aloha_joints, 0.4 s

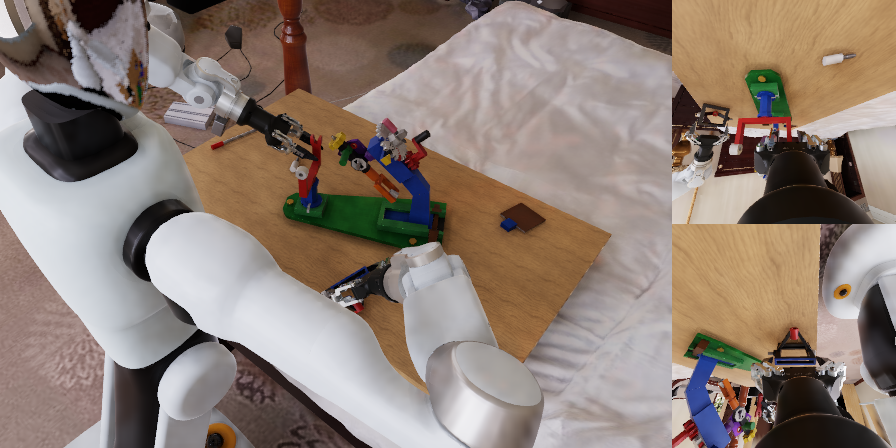R joints 37 8 -97 118 -132 5 38, 329 -145 157, 11 73 -68, -99 15 0, 100. L joints -65 -34 130 -105 93 16 -19, 514 125 235, 45 -76 -47, 86 50 2, 43. Camera -198 -616 1003, 52 49 -70, 69 -72 0
[-1.133, -0.599, 2.270, -1.840, 1.618, 0.286, -0.339, 0.43, 0.640, 0.138, -1.694, 2.053, -2.304, 0.091, 0.655, 1.00]

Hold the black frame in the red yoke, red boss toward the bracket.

[-1.133, -0.599, 2.270, -1.840, 1.618, 0.286, -0.339, 0.43, 0.640, 0.142, -1.694, 2.053, -2.301, 0.099, 0.655, 0.50]
